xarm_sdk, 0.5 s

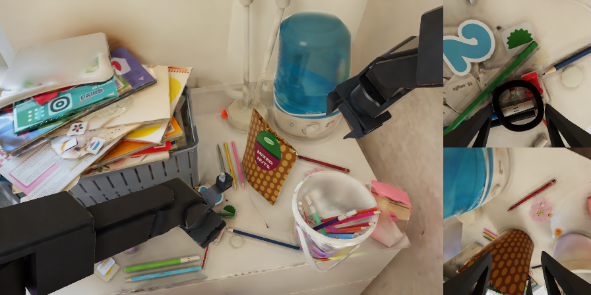R 584 -247 197, 29 17 -94, -86 -38 -34, 57. L 488 56 25, 14 -22 -97, -82 -57 1, 61. Camera 114 82 765, 62 -11 -78, -17 -98 0
right.set_servo_cartesian([584.3, -246.7, 197.4, -160.4, 2.1, -65.3])
right.set_gripper_position(483)
left.set_servo_cartesian([487.7, 56.1, 25.4, 179.2, -15.0, -55.2])
left.set_gripper_position(522)

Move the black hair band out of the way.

right.set_servo_cartesian([584.4, -246.7, 197.3, -160.4, 2.1, -65.3])
right.set_gripper_position(493)
left.set_servo_cartesian([487.6, 54.6, 23.0, 179.4, -14.9, -55.3])
left.set_gripper_position(396)
